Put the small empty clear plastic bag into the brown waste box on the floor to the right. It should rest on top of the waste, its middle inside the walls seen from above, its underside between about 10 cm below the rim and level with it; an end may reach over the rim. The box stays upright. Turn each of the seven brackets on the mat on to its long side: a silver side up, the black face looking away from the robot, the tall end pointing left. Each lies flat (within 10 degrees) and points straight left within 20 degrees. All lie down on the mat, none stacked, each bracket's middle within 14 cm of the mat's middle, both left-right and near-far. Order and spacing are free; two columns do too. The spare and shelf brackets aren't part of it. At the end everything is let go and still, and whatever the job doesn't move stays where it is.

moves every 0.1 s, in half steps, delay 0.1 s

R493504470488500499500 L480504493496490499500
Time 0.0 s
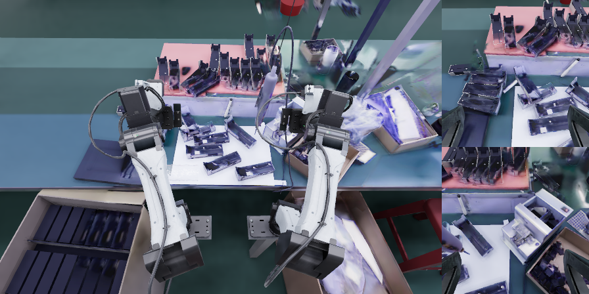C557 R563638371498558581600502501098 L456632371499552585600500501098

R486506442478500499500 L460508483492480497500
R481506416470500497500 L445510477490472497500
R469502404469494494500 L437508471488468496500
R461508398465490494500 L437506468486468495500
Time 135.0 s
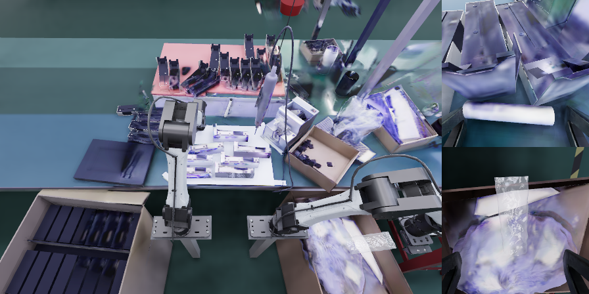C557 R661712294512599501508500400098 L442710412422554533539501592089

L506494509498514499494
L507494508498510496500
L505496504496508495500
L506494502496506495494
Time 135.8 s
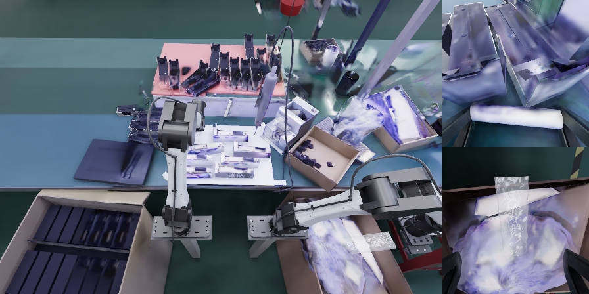C557 R661712294512599501508500400098 L443710413425555536544501590078

L501494498500500500495
L507488500498506499507
L512484504498512496500
L517482508496518495500
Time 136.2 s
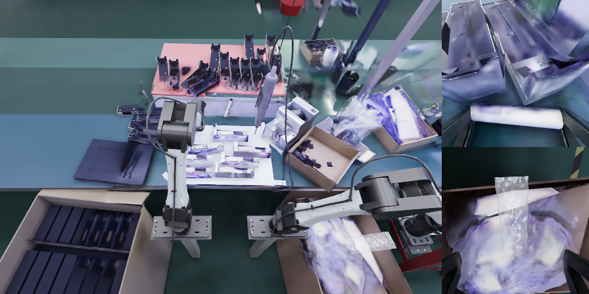C557 R661712294512599501508500400098 L444710412427557537546502589078

L518480513496522492500
L520482520499524492500
L519482524502524491500
L517482528503524492500
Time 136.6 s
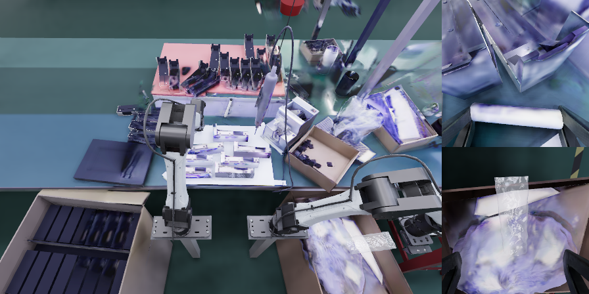C557 R661712294512599501508500400098 L447710412435564541557506582078

L514484531504524491500
L510484527506516495500
L512486527505516494500
L516486529506518492500
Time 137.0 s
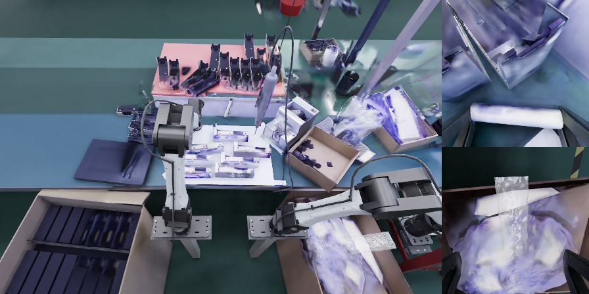C557 R661712294512599501508500400098 L448710414441567545565506576078

L514486525506516492500
L513492522506512495500
L510498520510506497500
L505498516508502499500
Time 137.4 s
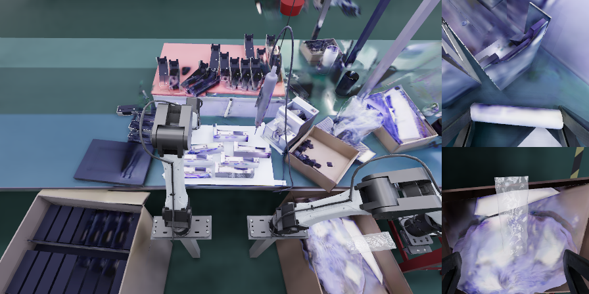C557 R661712294512599501508500400098 L450710415447569548570504571078

L504496515508500499500
L502496514508500499500
L502496514508500499500
L503496512508500499500
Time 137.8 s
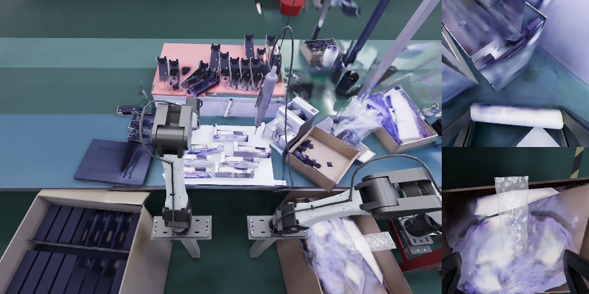C557 R661712294512599501508500400098 L450710415447569549571504571078

L502496511507500500500
L500496510507498500500
L498496509506498502500
L498496509
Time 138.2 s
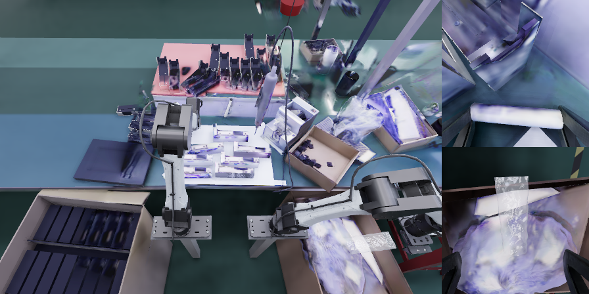C557 R661712294512599501508500400098 L450710416448569550571502570078

L498498506
hold
hold
hold
